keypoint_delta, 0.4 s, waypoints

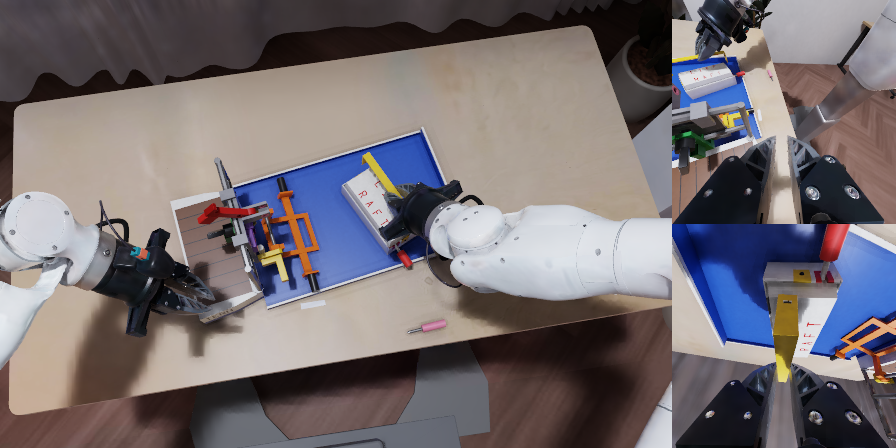R 98 890 356, -35 71 61, -84 4 -54, 13. L -191 801 147, 67 71 -19, -8 -18 -98, 10. Camera 999, 0 95 32, 100 0 0

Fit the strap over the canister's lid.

R490504491485499493508498506 L500500500499500495500501504
